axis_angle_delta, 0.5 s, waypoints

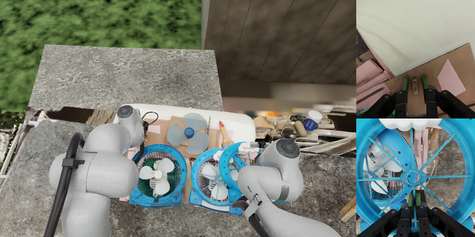R 347 -274 242, 0 0 -100, 4 -100 0, 4. L 599 264 56, 11 -6 -99, 86 -50 13, 25. Camera 76 32 1209, 49 3 -87, 6 -100 0

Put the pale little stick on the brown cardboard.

right position: 0.0 0.0 0.0; gripper: 0.0
left position: 0.1 0.0 0.3; rotation: -0.94 -0.33 0.01 0.7; gripper: 3.0
